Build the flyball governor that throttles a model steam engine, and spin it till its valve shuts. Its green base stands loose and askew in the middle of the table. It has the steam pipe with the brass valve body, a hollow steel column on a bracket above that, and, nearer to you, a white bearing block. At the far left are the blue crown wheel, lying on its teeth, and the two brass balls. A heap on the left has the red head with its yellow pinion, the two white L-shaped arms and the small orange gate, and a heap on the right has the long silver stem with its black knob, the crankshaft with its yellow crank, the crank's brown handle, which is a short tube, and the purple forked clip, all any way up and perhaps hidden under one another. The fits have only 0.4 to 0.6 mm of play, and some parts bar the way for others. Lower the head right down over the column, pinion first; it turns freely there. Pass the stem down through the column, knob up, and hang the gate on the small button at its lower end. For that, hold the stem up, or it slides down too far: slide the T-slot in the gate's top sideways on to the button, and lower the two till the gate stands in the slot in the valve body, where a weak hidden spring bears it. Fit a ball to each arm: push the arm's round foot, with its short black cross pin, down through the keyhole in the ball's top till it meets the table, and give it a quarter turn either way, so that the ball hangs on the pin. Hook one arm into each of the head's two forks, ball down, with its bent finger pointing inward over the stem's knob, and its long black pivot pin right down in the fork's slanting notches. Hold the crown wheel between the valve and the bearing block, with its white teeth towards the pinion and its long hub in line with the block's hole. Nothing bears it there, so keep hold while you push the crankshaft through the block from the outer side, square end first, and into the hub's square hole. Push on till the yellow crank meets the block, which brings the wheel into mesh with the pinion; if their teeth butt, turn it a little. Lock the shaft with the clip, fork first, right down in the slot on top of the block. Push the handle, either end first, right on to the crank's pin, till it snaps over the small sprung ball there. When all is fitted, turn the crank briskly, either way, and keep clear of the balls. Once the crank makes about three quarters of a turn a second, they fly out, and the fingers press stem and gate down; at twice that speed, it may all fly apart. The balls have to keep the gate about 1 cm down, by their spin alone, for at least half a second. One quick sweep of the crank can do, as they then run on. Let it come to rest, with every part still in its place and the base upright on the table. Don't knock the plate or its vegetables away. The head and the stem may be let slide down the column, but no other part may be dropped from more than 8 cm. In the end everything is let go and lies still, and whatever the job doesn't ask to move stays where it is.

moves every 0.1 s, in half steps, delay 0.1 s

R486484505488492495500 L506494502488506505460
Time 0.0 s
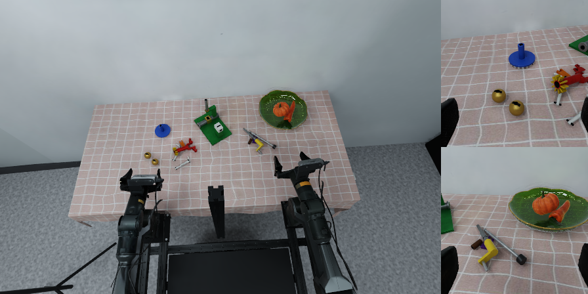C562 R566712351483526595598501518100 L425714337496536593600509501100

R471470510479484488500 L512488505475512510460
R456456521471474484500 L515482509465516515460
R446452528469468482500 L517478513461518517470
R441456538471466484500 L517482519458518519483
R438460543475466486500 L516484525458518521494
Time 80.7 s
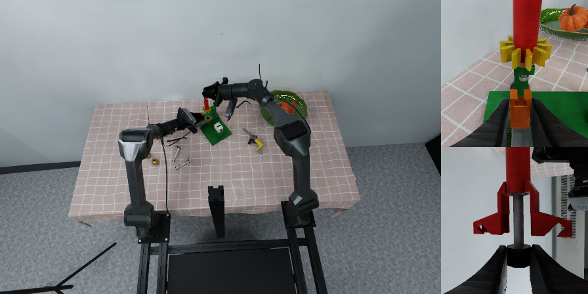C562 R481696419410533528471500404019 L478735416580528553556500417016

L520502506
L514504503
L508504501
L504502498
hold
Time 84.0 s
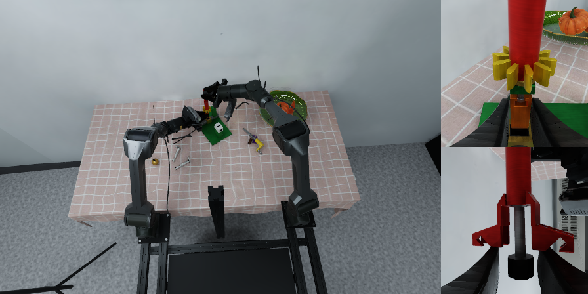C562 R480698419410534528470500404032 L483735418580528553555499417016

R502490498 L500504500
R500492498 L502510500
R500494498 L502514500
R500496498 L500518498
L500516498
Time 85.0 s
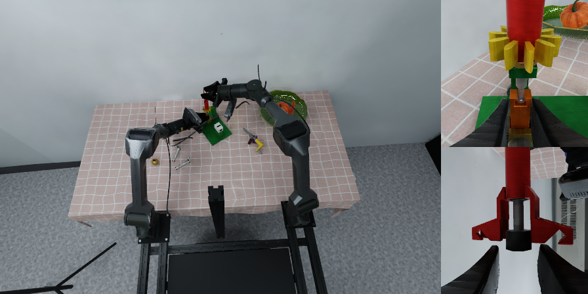C562 R480697419410534528471500404032 L483739418580528553556500417016

L500510498
L500506498
hold
hold
hold
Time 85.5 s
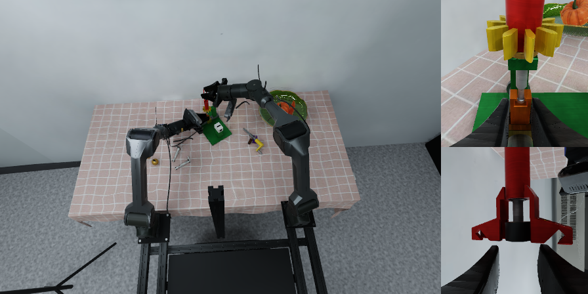C562 R480697419410534528471500404032 L483741418580528553556500417016

L500500498500502498514
L500500498500502498512
L500500498500500498506
hold
hold
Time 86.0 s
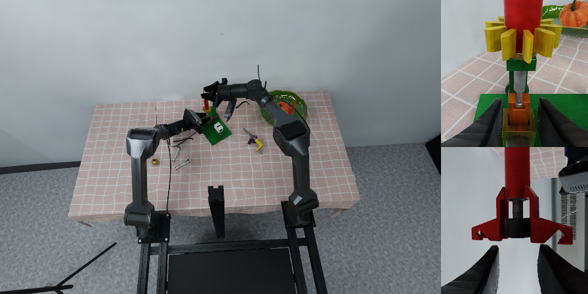C562 R480697419410534528471500404032 L483740418580527553555500417027

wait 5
R523488494 L479494486
R545476489 L458484475
R562468483508498497500 L437476483505492510500
R568468479517496493500 L428470498510484521500
R552478478529492486500 L430476519514478531500
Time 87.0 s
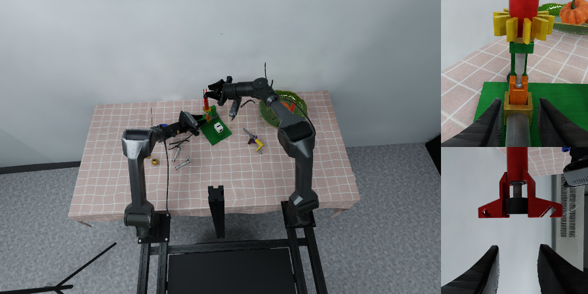C562 R488691417410533528471503404032 L476739415578529556558501418027

R538488479538490481500 L433486531513472537500
R523496484542488479500 L433494539511468541500
R517502487544488479500 L433498539507466543500
R517502491544488477500 L433500531503466542500
R516504495546490477500 L434500525501466542500
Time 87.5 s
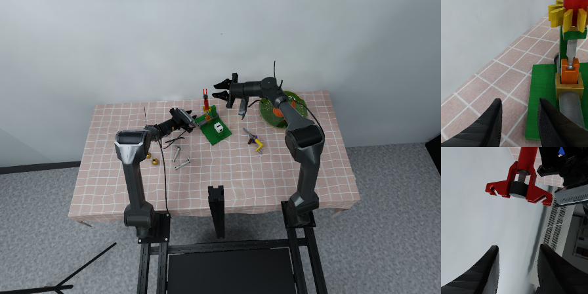C562 R493687412411535529481529406032 L464737421559540570568522430027

R516502495546490477500 L435500513495470544500
R516502497546490477500 L435500507491470543500
R514502495544490477500 L434502493485472541500
R514502495544488475500 L435502483483472541500
R514504495546488475500 L440504465477476538500
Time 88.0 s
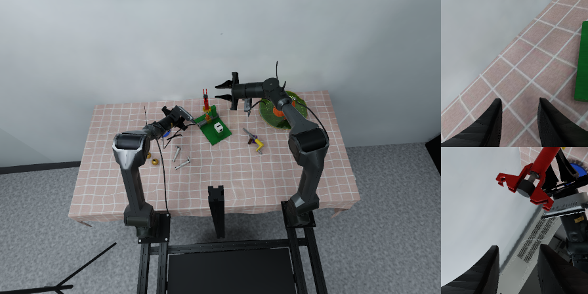C562 R495685409413539531498559420032 L450739422527558577572541444027

R513504493546488475500 L443506454471478538500
R513504493546488475500 L453508436465482533500
R513502493544488475500 L460508425462484531500
R512502495544486475500 L472508416458490525500
R513502493544486475500 L481506410456494521500
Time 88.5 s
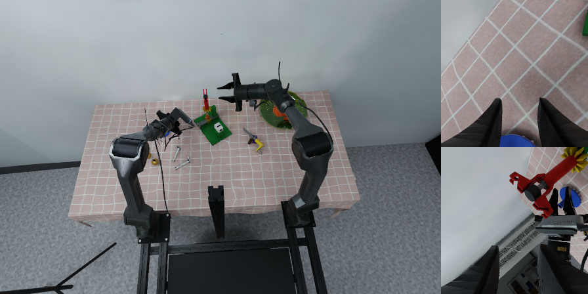C562 R498684407416541534515579441032 L441740411502577564569545443027

R513502493544486473500 L493506405457500515500
R513502493544486473500 L504504402457502511500
R513502493544486473500 L511500403459506507500
R515502493546486473500 L515498403460508503500
R515504493546486473500 L521494405460510499500
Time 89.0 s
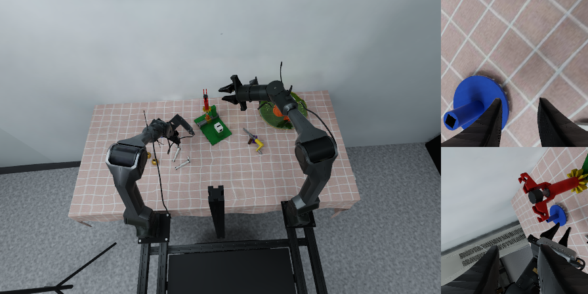C562 R501683405418544537533589468032 L441741393497592540565532431027

R515504493544486473500 L525492406460512499500
R513502493544486473500 L529488404462514495500
R513502493544484471500 L531486404464514493500
R515502493544484471500 L535484406465516491500
R515502493542484471500 L537484407465518491500
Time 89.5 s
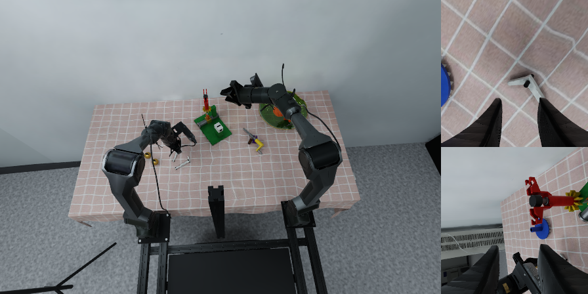C562 R503681402421546540550587499032 L447739376503598518560512421027

R515502493542486471500 L539486409467520489500
R515502493542486471500 L541490407467520487500
R515502493544484471500 L534512428475516490500
R514502495542484471500 L526532450483510493500
R510504499530490478500 L514528469490506497500
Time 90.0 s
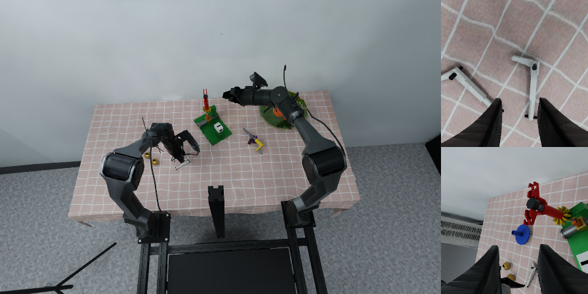C562 R505680399424548543561575525032 L454739363511599501552495415027

R510504497530490478500 L507518483494504500500
R512504495534488477500 L503506492
R515502493540486473500 L500504494
R516500495542484471500 L500502494
R516500495542484469500 L500502494
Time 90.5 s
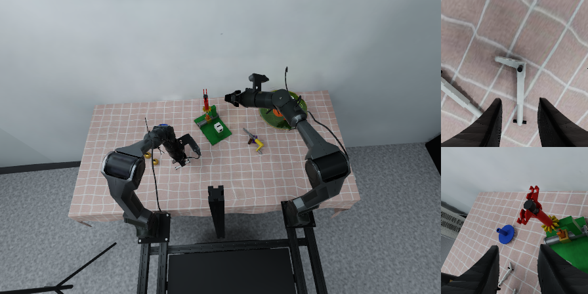C562 R508680397426549546567556548032 L455742361512599498550492414027

R516502495542484469500 L500502494
R517502493540484469500 L500502494
R517502493540484469500
R512504499530490478500
R510504499528490478500
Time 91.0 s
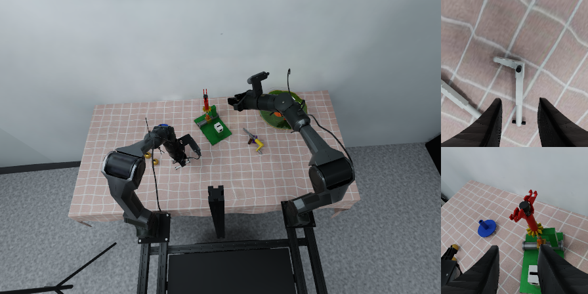C562 R511679394429550550568528568032 L455742360512599498550492414027

R512504499530490476500
R510502499526492480500
R512502499528492478500
R512502499528490478500
R510504501521492482500
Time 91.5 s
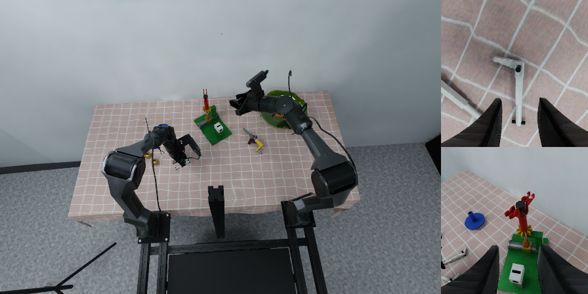C562 R512678393431550553565509576032 L455742360512599498550492414027

R506504502515496489500
R504506504506500494500
R504506506504502496500
R504506506
R504506506
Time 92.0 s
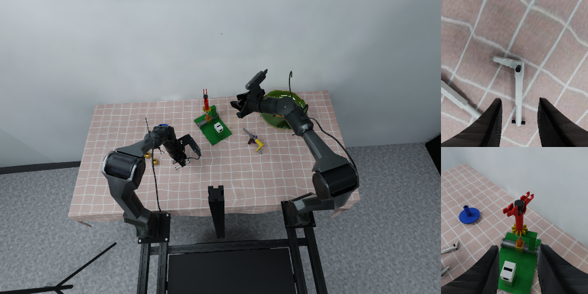C562 R513678393432551553563502578032 L455742360512599498550492414027

R502504506
R500502504
hold
hold
hold
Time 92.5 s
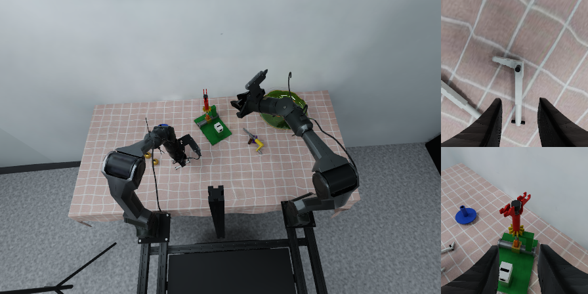C562 R513678393433550555563501577032 L455742360512599497550492414027

hold
L500516500500500498500
L500528500502498496500
L502534502504498494500
L501530510506496494500
L501518514506498496500
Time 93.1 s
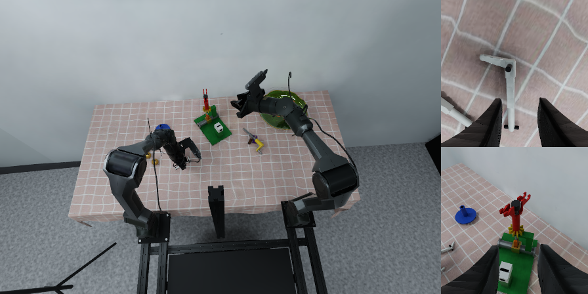C562 R513678393433550555563501577032 L456747358514599495548489413027

L501516514506496496500
L501514512506496498500
L501516512506496498500
L501518512
L503518512
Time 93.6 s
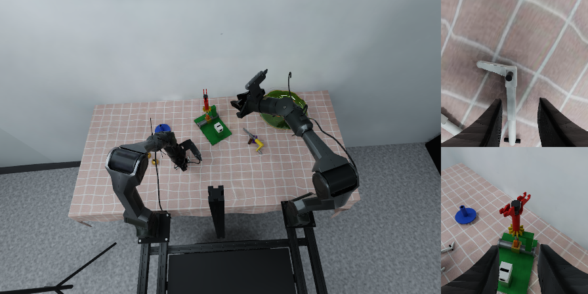C562 R513678393433550555563501577032 L456750358515599496549489413027

L503514510
L501508510
L501502510
L501500510
L501500510
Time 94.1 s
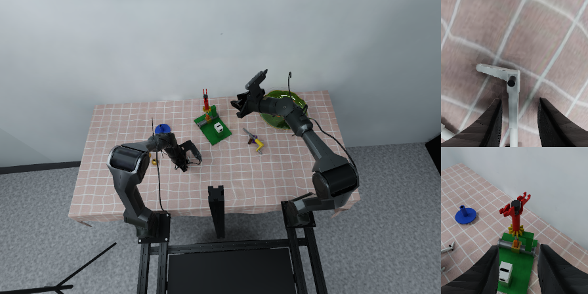C562 R513678393433550555563501577032 L456752358515599497549490414027

L501500510
L501500508
L500500506
hold
hold
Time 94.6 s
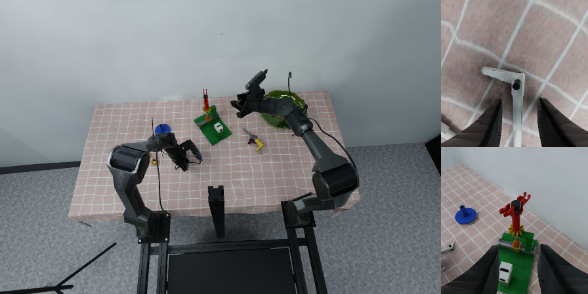C562 R513678393433550555563501577032 L456752359515599498550491414027

hold
L500500500500500500472
L500500500500500500472
L500500500500500500486
L500500500500500500493
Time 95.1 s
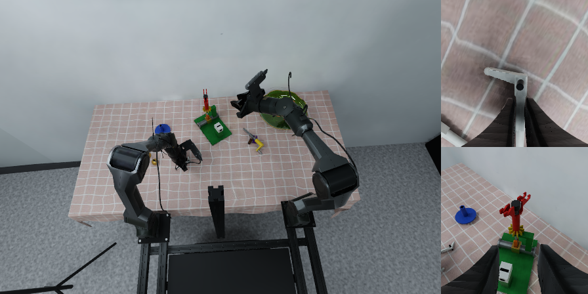C562 R513678393433550555563501577032 L456752359515599498550491414007

L500500500500500500494
L500500500500500500494
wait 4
L496486502
L494470504
L496452502
L496436504
L496428502
L494426502
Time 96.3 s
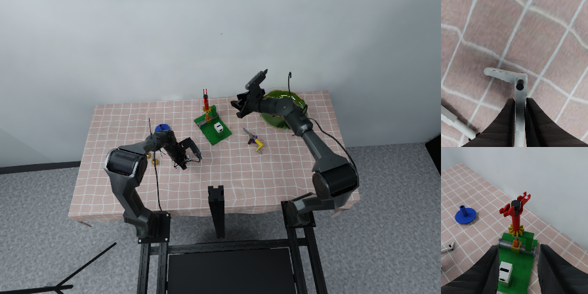C562 R513678393433550555563501577032 L456745360515599499549491413007

L494446502
L494468502
L494484500
L496486502
L496486502
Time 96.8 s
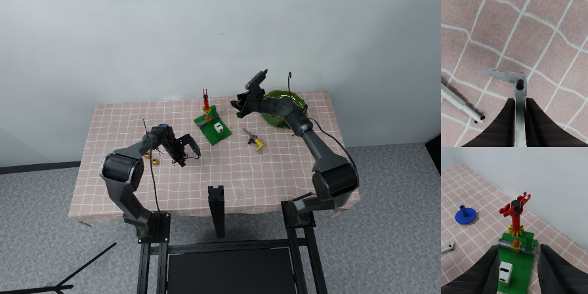C562 R513678393433550555563501577032 L456740359515599498549491413007

L496488502
L496490502
L498494502
L500496502
hold
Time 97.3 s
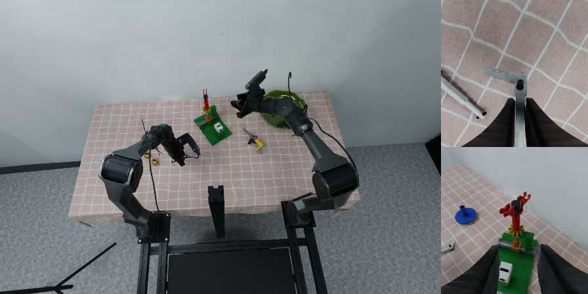C562 R513678393433550555563501577032 L456739360515599499549491413007

hold
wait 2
L513504509507498511494
L525508518514496523494
L536512527522496530494
L540516533526496532494
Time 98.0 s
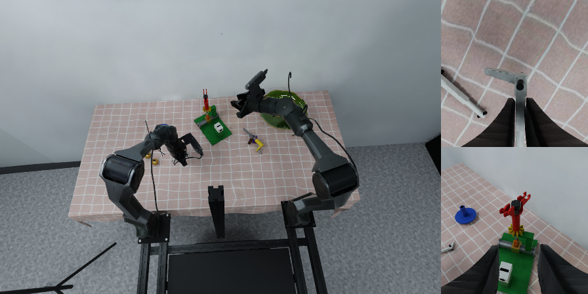C562 R513678393433550555563501577032 L458738361505600504551500414007

L528516526517458517494
L517512515510420503494
L509508509507392488494
L506508506507382485494
L508508505507380485494
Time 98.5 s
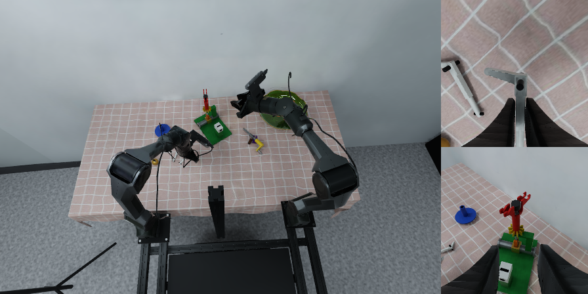C562 R513678393433550555563501577032 L460739364495599510587509451007

L506508502505380484494
L506508500505380484494
L506508500505382482494
L506510500505382482494
L504510498503382484494
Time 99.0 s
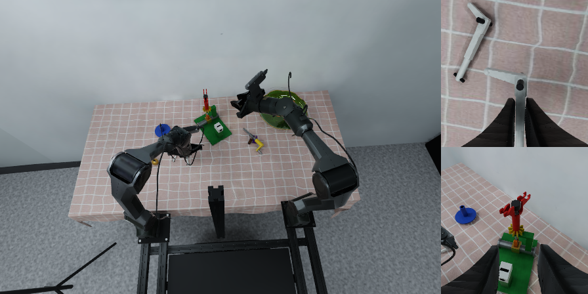C562 R513678393433550555563501577032 L461739364496599511594500535007

L504510498503382484494
L504510496503382484494
L504528496503420490494
L502542496500460496494
L502552494498490500494
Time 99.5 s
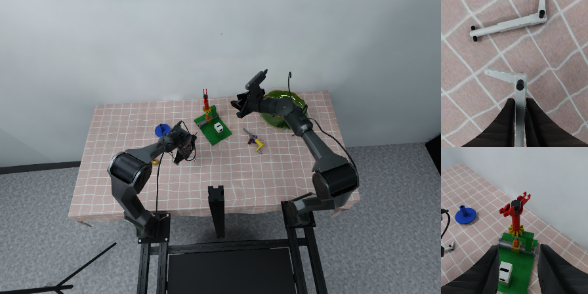C562 R513678393433550555563501577032 L461741364496599512549492587007

L504542494
L504536496
L504534496
L502534494
L502534494
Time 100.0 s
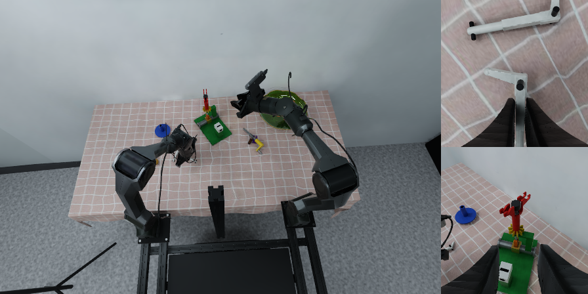C562 R513678393433550555563501577032 L461746364496599511549492587007

L502528494
L502526494
L502528494
L503530492
L503526492
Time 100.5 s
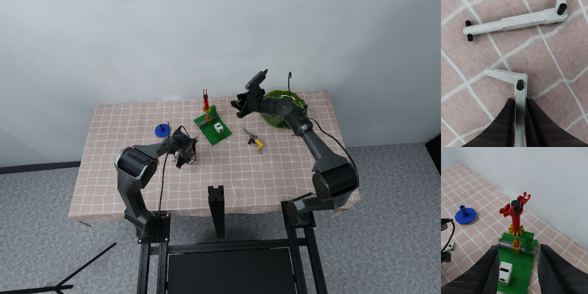C562 R513678393433550555563501577032 L461749364496599512548492587007

L503520492
L502516494
L502514494
L502510494
L502506496
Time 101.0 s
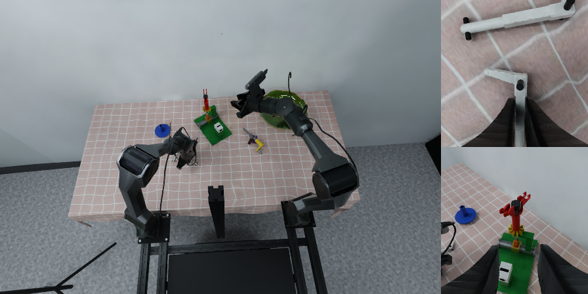C562 R513678393433550555563501577032 L461751364496599511549492587007

hold
hold
hold
hold
L500500500500500500518
L500500500500500500518
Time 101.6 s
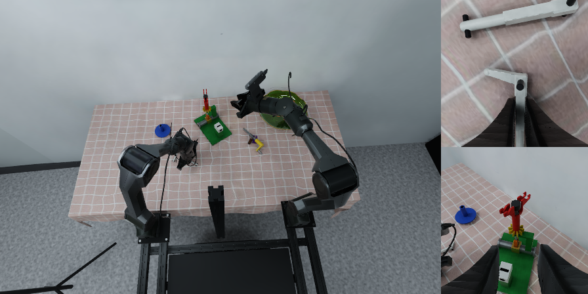C562 R513678393433550555563501577032 L462752364496599511550492586010

L500500500500500500513
hold
hold
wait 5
L496462496496500500500
L493426489492498499500
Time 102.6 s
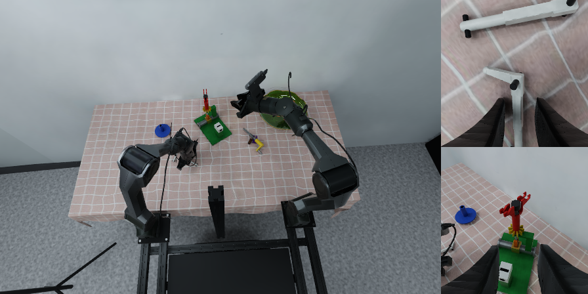C562 R513678393433550555563501577032 L462751364496599511550492586023

L481428485479498492500
L469446482467498485500
L467472481462498475500
L475484484462500467500
L487486491467502461500
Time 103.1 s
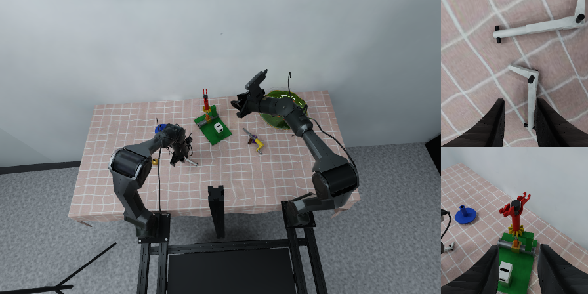C562 R513678393433550555563501577032 L456742361506600492548504588023

L494488498471502456500
L500480506480504452500
L503476514486504449500
L506474521494504447500
L510476525498502446500
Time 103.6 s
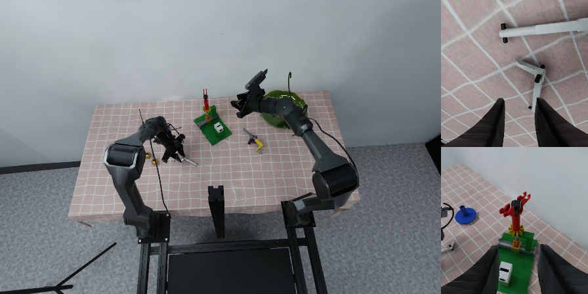C562 R513678393433550555563501577032 L455740362535591478549502587023

L515488517501502460500
L517496509502502476500
L516502503501502488500
L514506501501500492500
L514510499501500492500
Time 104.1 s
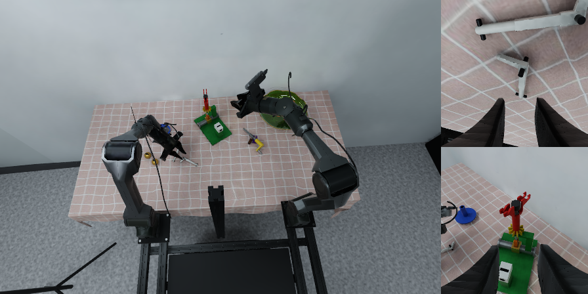C562 R513678393433550555563501577032 L456741364549584478549494587023

L516512499502500494500
L516510499502500494500
L512504501
L508500501
L506498500
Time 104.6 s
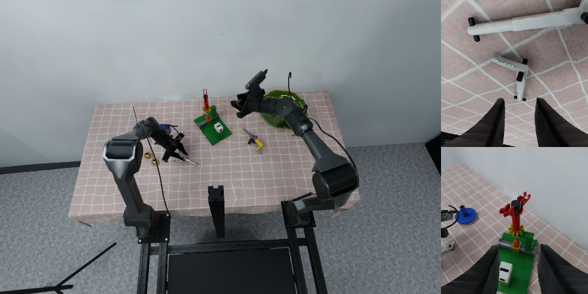C562 R513678393433550555563501577032 L458743364550584479548493587023

L506498500
L506498502
L504498502
hold
hold
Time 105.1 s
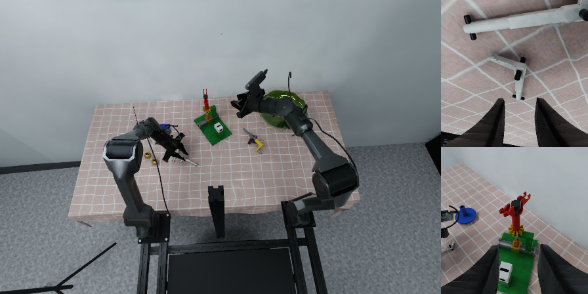C562 R513678393433550555563501577032 L458743364551583479548492587023

hold
hold
L508514497502500504500
L513524493504498506500
L517530493503498508500
L514528495503496508500
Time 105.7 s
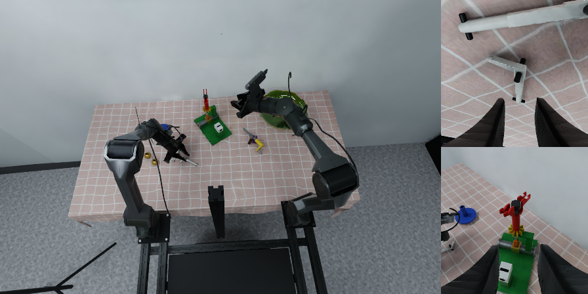C562 R513678393433550555563501577032 L460745363550585480549492587023

L508518499502496506500
L506516498
L506516498
L508518497
L508518497
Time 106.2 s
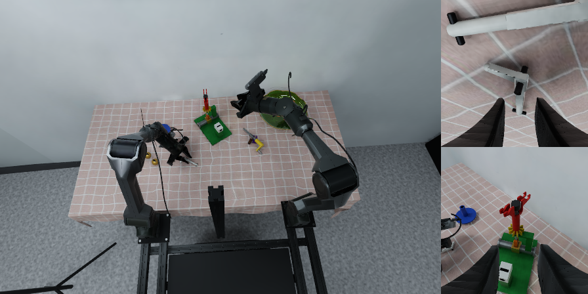C562 R513678393433550555563501577032 L462749362548586481549492587023

L508516497
L506512498
L504508498
L502504498
hold
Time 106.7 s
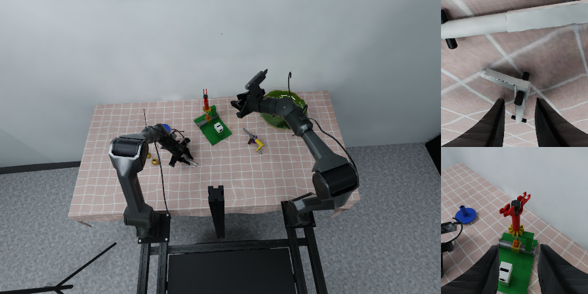C562 R513678393433550555563501577032 L463751362548586482548492588023

hold
hold
L500502500502500500477
L500500500502500500477
L500500500502500500490
L498500500500500500493
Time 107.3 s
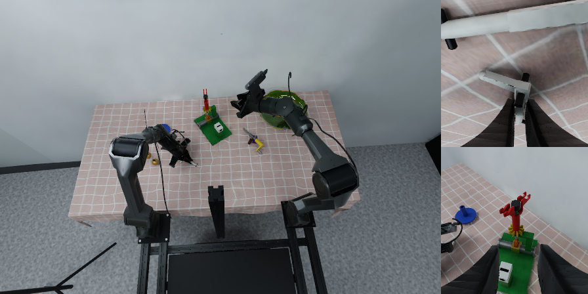C562 R513678393433550555563501577032 L463751362548586482548492588007

L498500500500500500493
L500500500500500500493
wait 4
L494486504
L488472505
L488452505
L490432505
L492422505
L492420505
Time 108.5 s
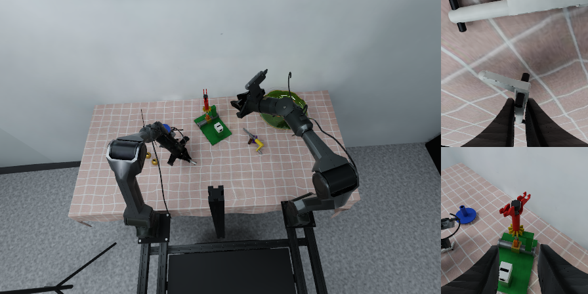C562 R513678393433550555563501577032 L462744362548586482548492587007

L492442503
L494464502
L494482502
L496486504
L496486504
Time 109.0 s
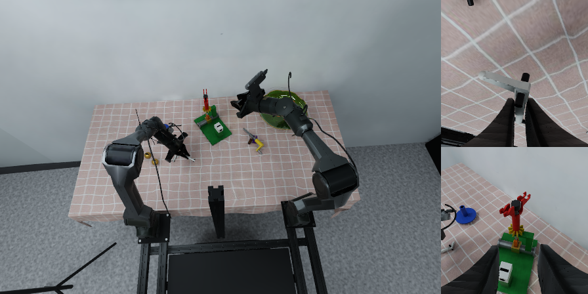C562 R513678393433550555563501577032 L462738362548586481549492587007

L496486504
L498490504
L498494502
hold
hold
